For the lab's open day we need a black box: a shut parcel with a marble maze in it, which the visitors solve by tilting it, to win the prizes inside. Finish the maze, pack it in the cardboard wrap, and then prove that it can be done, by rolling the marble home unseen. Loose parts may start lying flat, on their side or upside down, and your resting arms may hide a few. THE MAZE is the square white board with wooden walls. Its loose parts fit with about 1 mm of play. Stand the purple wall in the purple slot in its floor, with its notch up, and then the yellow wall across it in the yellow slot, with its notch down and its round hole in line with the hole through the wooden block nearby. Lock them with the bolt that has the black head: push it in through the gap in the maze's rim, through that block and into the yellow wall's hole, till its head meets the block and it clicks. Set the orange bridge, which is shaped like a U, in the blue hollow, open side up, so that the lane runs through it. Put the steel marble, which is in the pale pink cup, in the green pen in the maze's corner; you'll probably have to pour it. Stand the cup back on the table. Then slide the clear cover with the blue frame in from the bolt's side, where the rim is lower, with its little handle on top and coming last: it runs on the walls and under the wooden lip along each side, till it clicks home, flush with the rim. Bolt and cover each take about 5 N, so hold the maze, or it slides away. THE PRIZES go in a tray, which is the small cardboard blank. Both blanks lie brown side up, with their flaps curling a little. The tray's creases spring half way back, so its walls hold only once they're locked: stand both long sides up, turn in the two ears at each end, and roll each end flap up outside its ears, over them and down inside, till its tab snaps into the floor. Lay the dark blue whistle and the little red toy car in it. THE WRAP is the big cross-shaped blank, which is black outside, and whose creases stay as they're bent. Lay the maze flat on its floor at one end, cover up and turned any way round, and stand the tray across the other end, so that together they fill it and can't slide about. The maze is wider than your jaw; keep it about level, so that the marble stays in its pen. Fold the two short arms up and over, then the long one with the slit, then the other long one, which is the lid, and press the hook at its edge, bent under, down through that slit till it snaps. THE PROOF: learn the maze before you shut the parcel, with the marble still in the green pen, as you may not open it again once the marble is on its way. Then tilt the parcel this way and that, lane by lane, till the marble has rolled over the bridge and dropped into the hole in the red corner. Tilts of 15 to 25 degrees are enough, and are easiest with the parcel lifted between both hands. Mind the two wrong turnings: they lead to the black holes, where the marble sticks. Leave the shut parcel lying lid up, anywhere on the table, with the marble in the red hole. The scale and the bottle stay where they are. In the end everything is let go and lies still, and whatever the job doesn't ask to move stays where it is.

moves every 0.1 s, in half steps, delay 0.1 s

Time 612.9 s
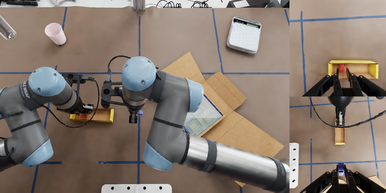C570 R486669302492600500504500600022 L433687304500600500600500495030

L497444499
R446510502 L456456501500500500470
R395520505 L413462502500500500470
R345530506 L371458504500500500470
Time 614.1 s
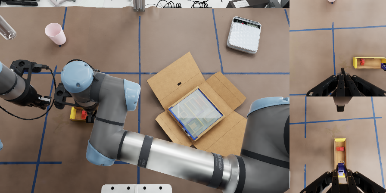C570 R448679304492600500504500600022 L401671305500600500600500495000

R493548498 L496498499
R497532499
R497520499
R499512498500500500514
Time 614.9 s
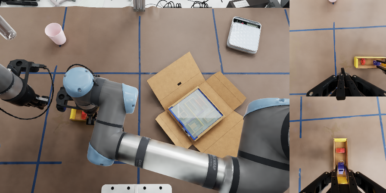C570 R447686304492600500504500600029 L400670305500600500600500495000

hold
hold
hold
hold
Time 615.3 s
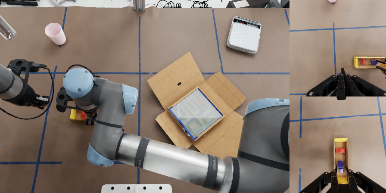C570 R447686303492600500504500600029 L400670305500600500600500495000

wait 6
R500488500
R500476500
R500464500
R501456502
R501464504
R503476503
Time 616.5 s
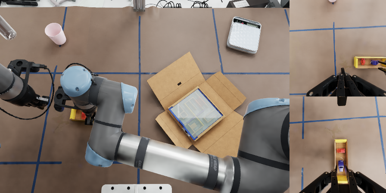C570 R446682303492600500504500600029 L400670305500600500600500495000

R511486503499526498493
R520494502497552497493
R528500502494576495493
R536504501494592495490
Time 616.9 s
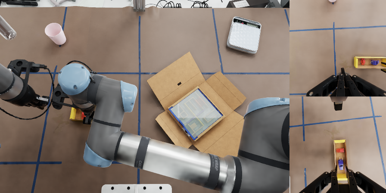C570 R447680303492600500513501599025 L400670305500600500600500495000

R539504503494600495500
R540504502494604494500
R540504502494606494500
R540504502494606494500
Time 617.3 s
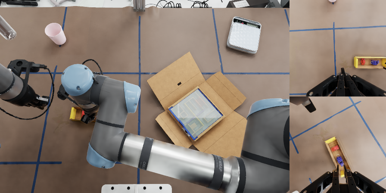C570 R450680303494600500546503589019 L400670305500600500600500495000

R540504502494606495500
R540504502496606495500
R542506502496606495500
R542506502498608494500
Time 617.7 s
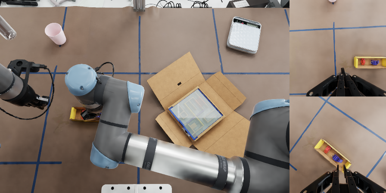C570 R455680303496600500583503556019 L400670305500600500600500495000

R542506502498608494500
R540504502498608494500
R532504503498582494500
R524502503499556496500
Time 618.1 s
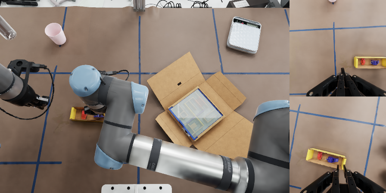C570 R458680302498600500598502520019 L400670305500600500600500495000

R516502503499532498500
R511502503499516498500
R508502504499508498500
R507502502
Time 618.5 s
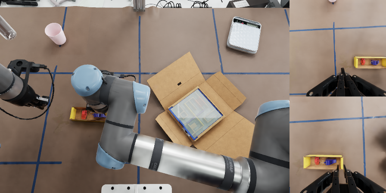C570 R461680302499600500600500497019 L400670305500600500600500495000

R505502503
R503502501
hold
hold
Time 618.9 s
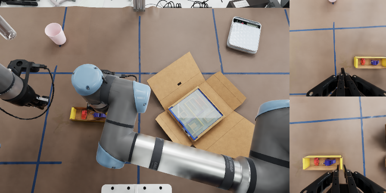C570 R461680303500600499600500495019 L400670305500600500600500495000

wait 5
R500508500
R501518502
R503530501
R503540501
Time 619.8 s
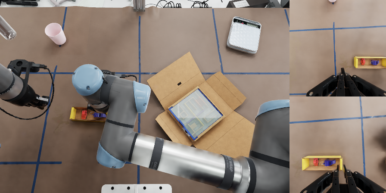C570 R461681303500600499600500496019 L400670305500600500600500495000

R502548499
R501554497
R501548497
R501542497
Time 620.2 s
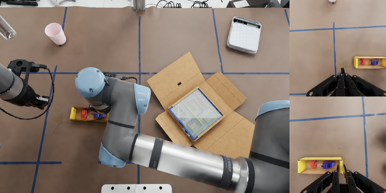C570 R462686303500600500600500496019 L400670305500600500600500495000

R501530497
R501518497
R501510497500500500482
R499506498500500500482
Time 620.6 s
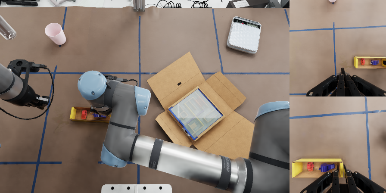C570 R462690303500600499600500496019 L400670305500600500600500495000

R499504498500500500482
R501504497
R501504497500500500491
R501502497500500500491
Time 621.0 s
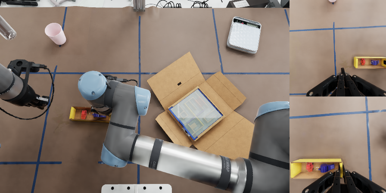C570 R462691303500600500600500496009 L400670305500600500600500495000

R501502497500500500491
R501502497
R501502497
R501502497
R501502497
R501502497
R501502497
R501502497
R501502497
R501502497
R501502497
R501502497
R501502497
R501502497
R501502497
R501502497
R501502497
R501502497
R506466498500496500491 L549482489501512497500
R508432500 L598464478501522496500
